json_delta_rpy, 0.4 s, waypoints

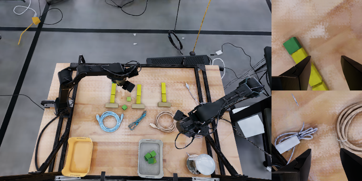R -95 -277 129, 0 1 -100, 48 88 1, 37. L 183 108 73, 22 2 -97, -51 -85 -13, 36. Camera -298 11 1043, 41 0 -91, 2 -100 1

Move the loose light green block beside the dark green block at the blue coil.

{"right": {"position": {"x": 0.0, "y": 0.0, "z": -0.2}}, "left": {"position": {"x": -44.2, "y": -39.3, "z": -3.5}, "rotation": {"roll": 5.3, "pitch": 11.3, "yaw": -28.6}}}
